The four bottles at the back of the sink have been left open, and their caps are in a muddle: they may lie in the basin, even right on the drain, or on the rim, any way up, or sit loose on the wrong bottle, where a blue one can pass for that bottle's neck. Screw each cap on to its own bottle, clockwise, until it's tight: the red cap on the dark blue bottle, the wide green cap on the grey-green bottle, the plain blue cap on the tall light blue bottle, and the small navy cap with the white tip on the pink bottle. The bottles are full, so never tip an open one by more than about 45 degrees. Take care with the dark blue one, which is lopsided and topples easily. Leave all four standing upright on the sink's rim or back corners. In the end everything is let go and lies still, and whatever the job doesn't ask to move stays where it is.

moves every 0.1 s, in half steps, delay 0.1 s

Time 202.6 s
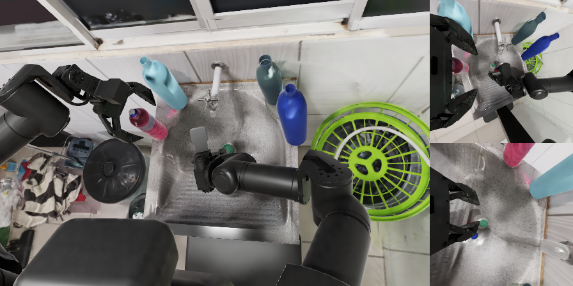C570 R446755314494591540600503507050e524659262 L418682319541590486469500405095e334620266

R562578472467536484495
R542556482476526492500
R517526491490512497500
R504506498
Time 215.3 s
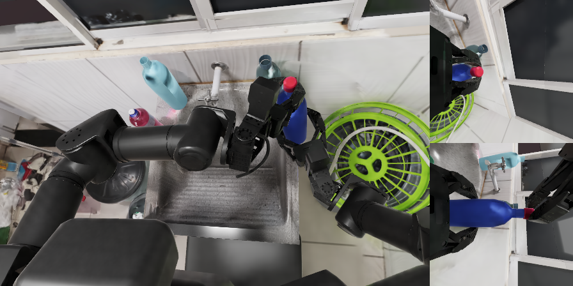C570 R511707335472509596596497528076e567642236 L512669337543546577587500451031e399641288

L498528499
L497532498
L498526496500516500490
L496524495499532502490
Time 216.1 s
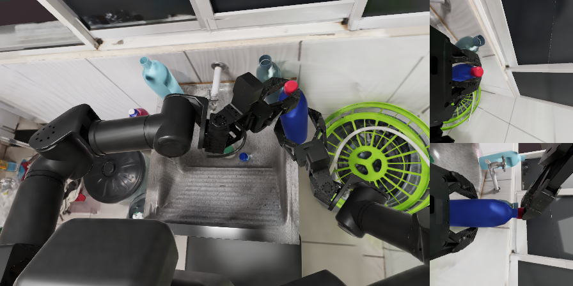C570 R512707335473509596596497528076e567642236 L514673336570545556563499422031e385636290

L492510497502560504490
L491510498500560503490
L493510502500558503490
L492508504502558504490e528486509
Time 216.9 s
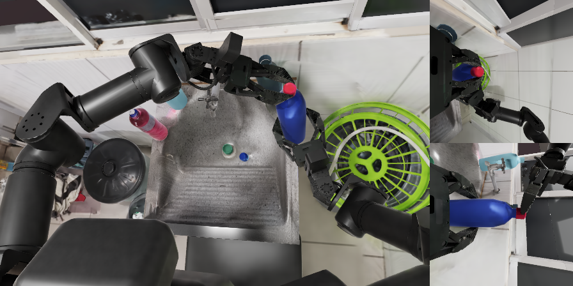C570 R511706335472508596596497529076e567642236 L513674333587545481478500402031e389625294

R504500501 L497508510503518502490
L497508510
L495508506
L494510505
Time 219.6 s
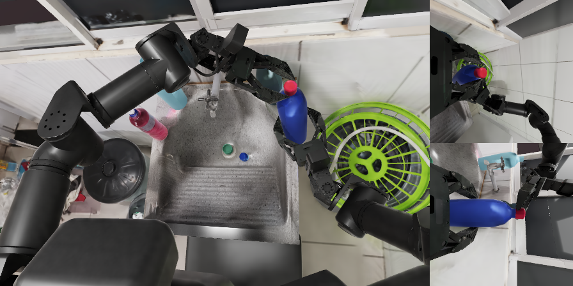C570 R512706335472508596596497528076e567642236 L513677335583548472468500405048e398625294

R498504499 L514488495500458497500
R496502499 L506484489498438496500
R496500499 L507482491499422494500
R496500499 L504482488499414494500e454566472
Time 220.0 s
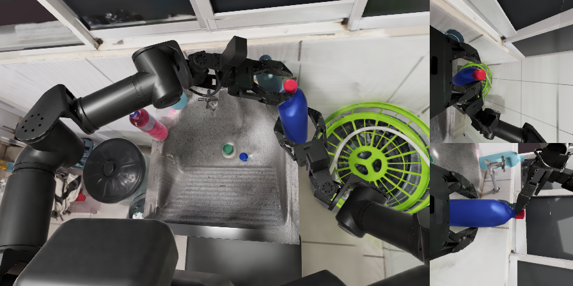C570 R512706335473508596596497528076e567642236 L514678338587548505505501400051e386628293

L503482487498406496500e496586466
L500482487496400495500e538600461
L498484486496394495500e582606453
L496488482496402495500e601594452
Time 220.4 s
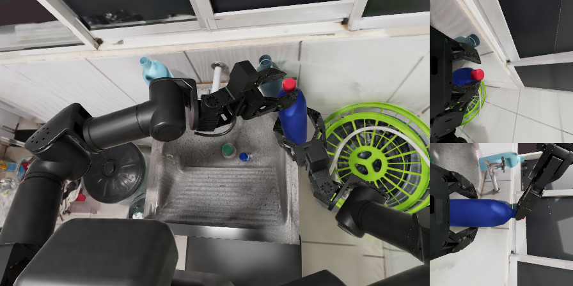C570 R511706335472508596596497528076e567642236 L513677341572547552557503418051e385639288

L496492476494414495500e609576451
L502494474494448495477e576544468
L516498477494486495477
L506496495496498495482
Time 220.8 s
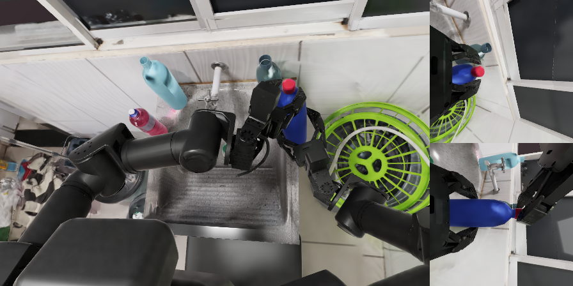C570 R511706335472508596596497528076e567642236 L512676340542546578587503451036e399650282

L508494493496502495492
L509496492498516496500
L509496489498532496500
L509494489498548499500e431456530
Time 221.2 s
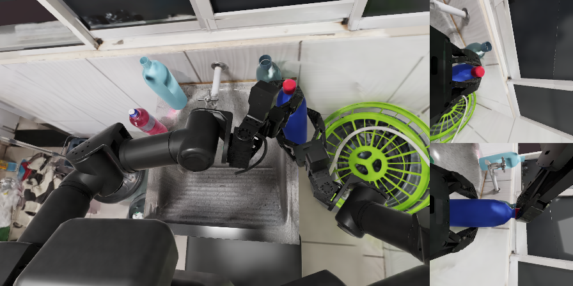C570 R512707335472509596596497528076e567642236 L513677339551546573582501442032e395648283

L510494487498558499506e430444532
L507494488500562500500
L505494486500562500500
L505492486499560502500
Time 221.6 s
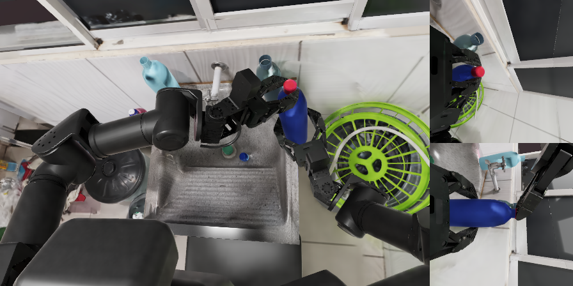C570 R512707335473509596596497528076e567642236 L514677338574546548554501416032e384640288

L506492489497560500500
L506492489498562499500
L505492491500560500500
L506492489500560500500e550484511
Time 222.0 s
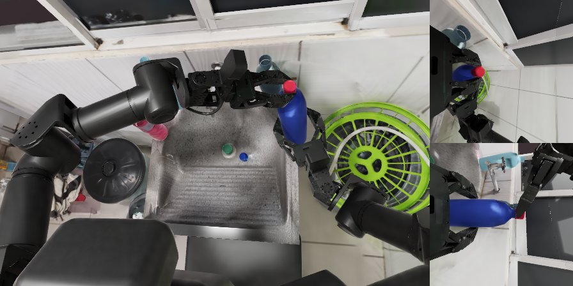C570 R511706335472509596596497528076e567642236 L514677335588547510512500401032e383631291

L506494489498560499500e575492508
L509492492497548498500
L509494495500538497500
L508492496501520498519
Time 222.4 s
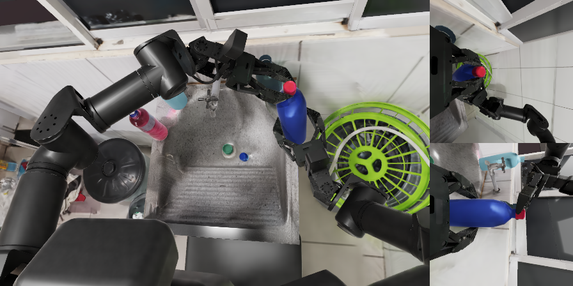C570 R511706335472508596596497528076e567642236 L514677334585547476472500404032e395628293

L508490499500506497519
L508486496500502497516
R501504498 L511484493500502497507
R501504498 L510484490
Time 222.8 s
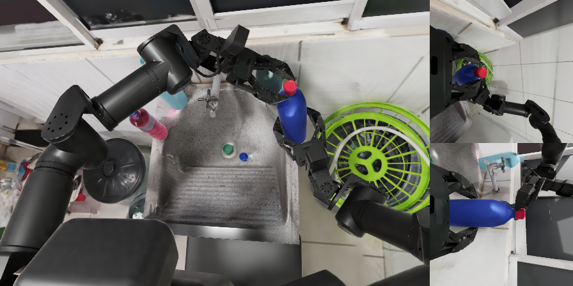C570 R511706336472508596596497528076e567642236 L513678334583548472468500405049e400628293

R501504498 L510484490
R500504497 L508488493
R500504497 L505490496
L504494498
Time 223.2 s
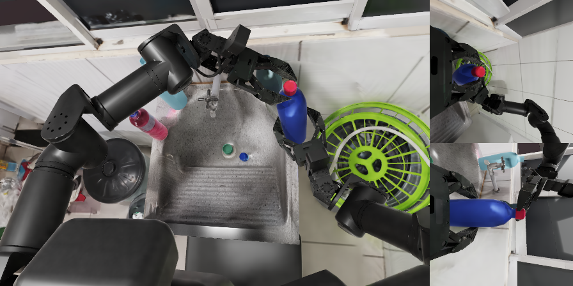C570 R511706335472508596596497528076e567642236 L514676334583547471467500406050e400628293

L501496498
hold
hold
hold
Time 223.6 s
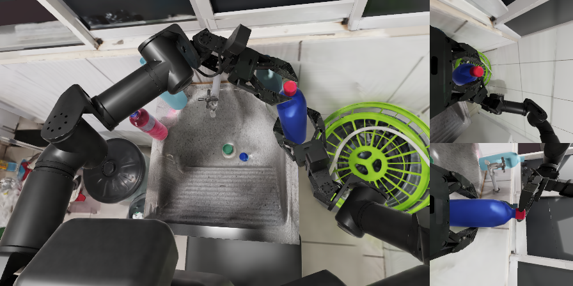C570 R511706335472508596596497528076e567642236 L515676333583547471467500406050e400628293

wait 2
R498500499500500500509
hold
R498502499500500500514
hold
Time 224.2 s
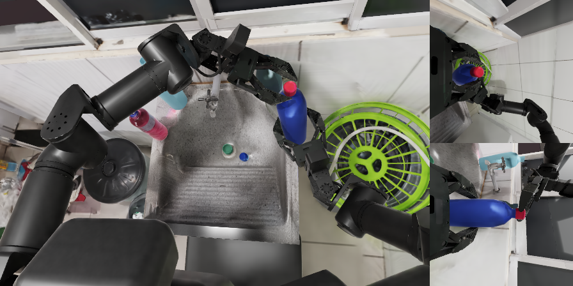C570 R511706335472508596596497528079e567642236 L515676333583547471467500406050e400628293

R500504500498500499516
R501508498498500499510
R504504498498500499505
R502506497
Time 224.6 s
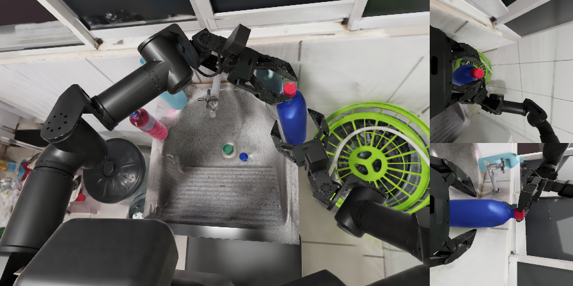C570 R511706335472508596596497528094e566643236 L515676333583547471467500406050e400628293

R501504498
hold
hold
R504498488 L490492503
R510494475 L481484508
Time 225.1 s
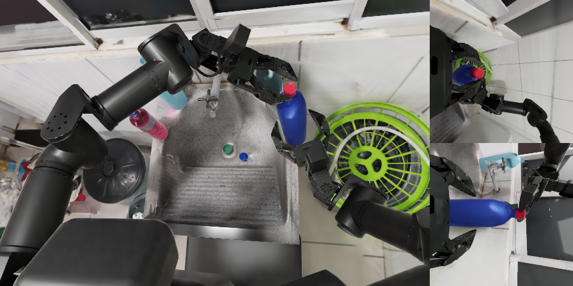C570 R511706335472509596596497528095e567642236 L514675333583547471467500406050e400627293

R516492447499498502500 L462470516
R518492425 L451460518
R483474424495482514500 L444496504498482503500
R447452431493466525500 L445536485495468506500
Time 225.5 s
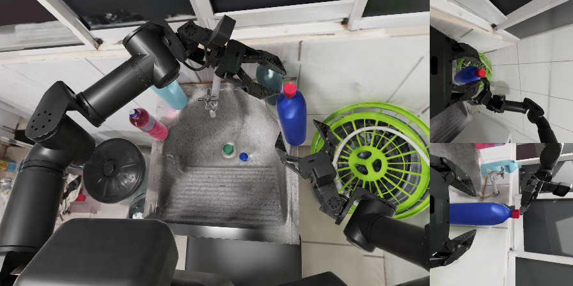C570 R512704324468508594595500532095e570638231 L507670336584547474470500405050e391626293

R429434442495458532486 L444586451491458508500
R419428447494452534486 L449612438490448510500
R412424450493452535500 L451630424486446512505
R414420451495452536504 L458630424486446512505e439590432
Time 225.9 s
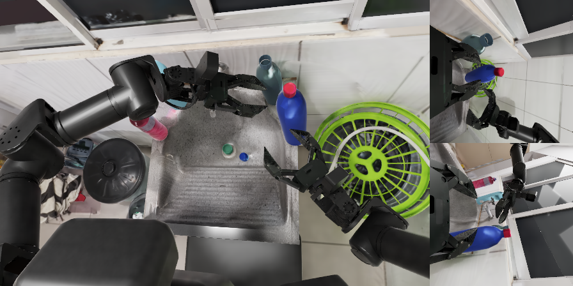C570 R496691311438502578576523560084e574633228 L496687332585552503507495400050e370633287

R414424451496452535513 L458632430485444513505e464598429
R419428455495456532512 L458632434482442514500
R437444467497466523507 L452636448480440520500
R456460478498478516500 L450638456478438526500
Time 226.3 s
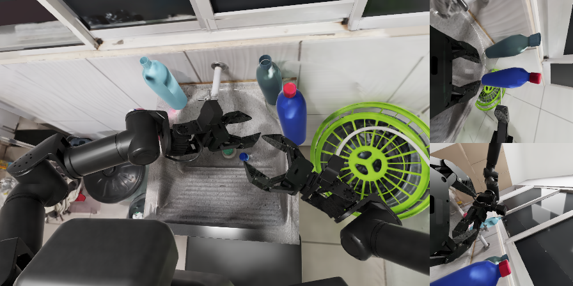C570 R479677301417487554545541579093e575630229 L486713323570562534550490414055e363650275

R478480493498490509500 L450634474475438532500
R491490498 L447634487473438535500e581576451
L440630502473432532506e586572448
L436630498472430526506
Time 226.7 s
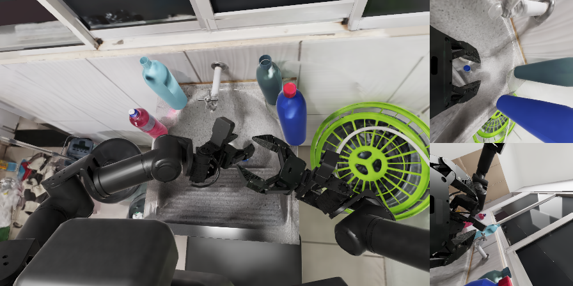C570 R475673299414483548537544582095e574630230 L472742321528583548589497454056e375665264

L425624495483426515505
L419614490494424505500
L428592475498442499500
L447564474504458495500
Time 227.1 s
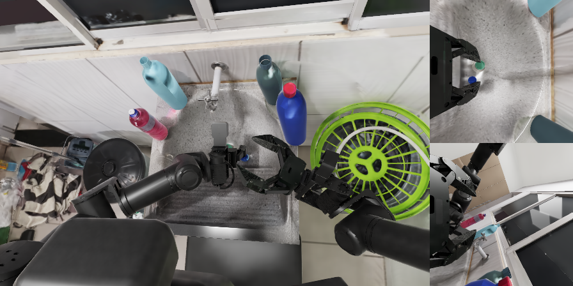C570 R474673299414483548537544582095e574630230 L458761322501587549600501498060e386673255

L474532482502478497500
L494516485
hold
hold
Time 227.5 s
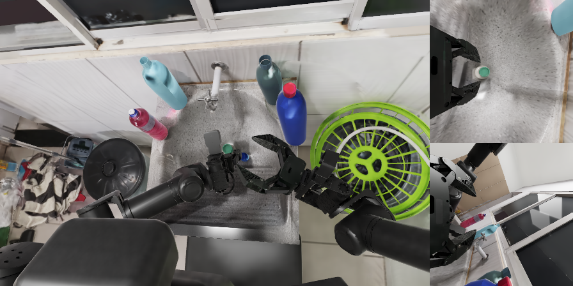C570 R474673299414483548537544582095e574630230 L453767319495587550599499512060e387676249

hold
L502510504
L500518510
L497530520
L496540528
L495540526
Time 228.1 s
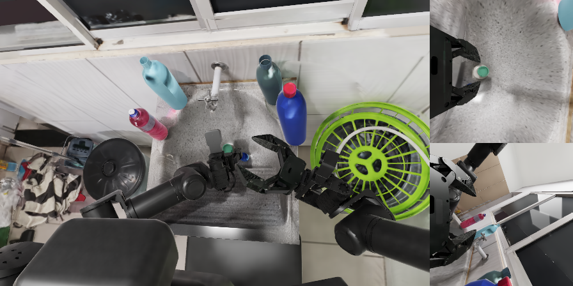C570 R474673299414483548537544582095e574630230 L453772322496587550599498512060e390676250

L496536525
L496524518
L497514510
L499506504500502500467
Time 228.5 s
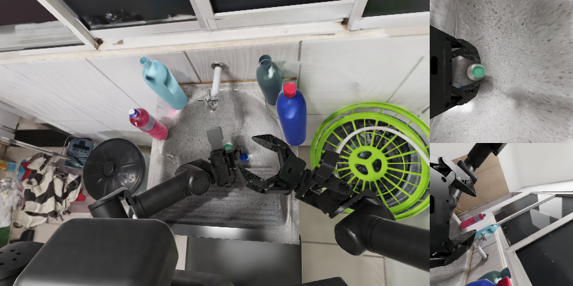C570 R474673299414483548537544582095e574630230 L452778326495587550599499512060e395675252

L502500501500502500467e500496510
L502500501500500500473
L500498503502500501489
L500500500502500501490
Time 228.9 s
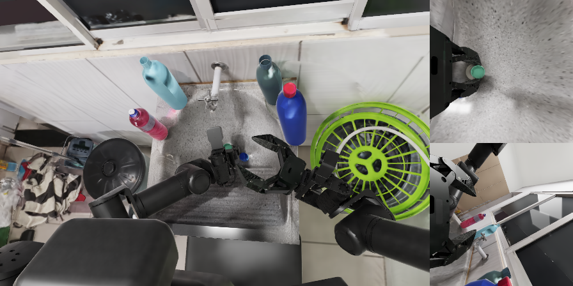C570 R474673299414483548537544582095e574630230 L452779326495587550599498512038e396674253

L501500498500502500490
L501502498500502500490
hold
hold
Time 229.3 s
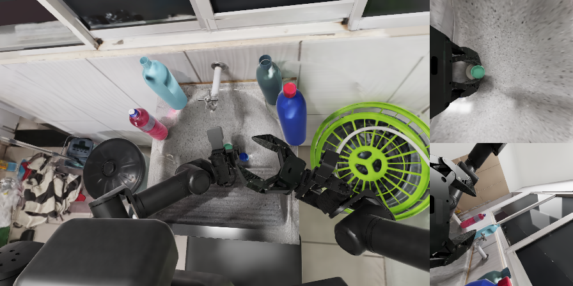C570 R474673299414483548537544582095e574630230 L452779326496587550599498511038e395675253

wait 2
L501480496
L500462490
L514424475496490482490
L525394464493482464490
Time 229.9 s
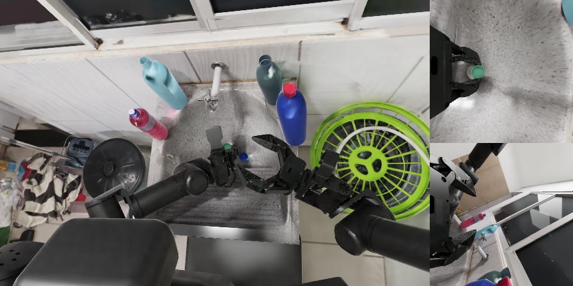C570 R474673299414483548537544582095e574630230 L452773325496587550599497513038e390675252

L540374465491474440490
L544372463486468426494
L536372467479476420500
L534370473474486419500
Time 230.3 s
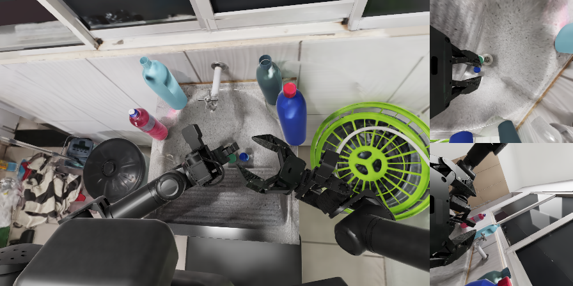C570 R474673299414483548537544582095e574630230 L461748317527586543585458532028e375676243

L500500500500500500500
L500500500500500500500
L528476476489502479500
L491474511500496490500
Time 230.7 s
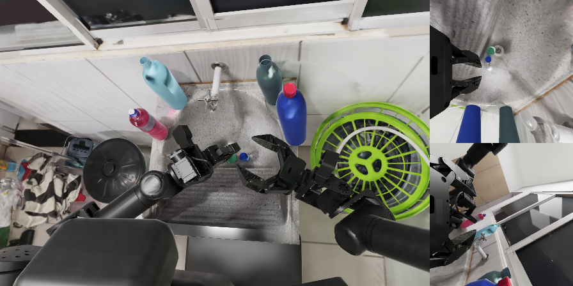C570 R474673299414483548537544582095e574630230 L465740314543582537574444538028e369676239

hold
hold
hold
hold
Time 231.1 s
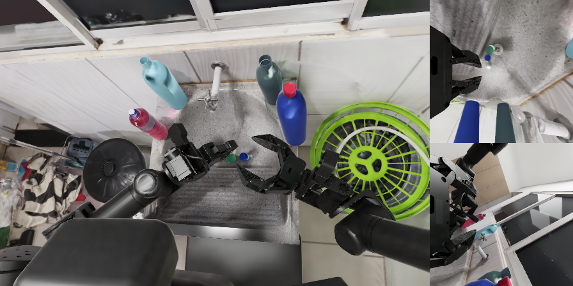C570 R474673299414483548537544582095e574630230 L465738315545581537572442539028e369675240

L515522497498508519504
L532546495497518536500
L555564492499538553511
L549580492501552564509
L517568498502568552513
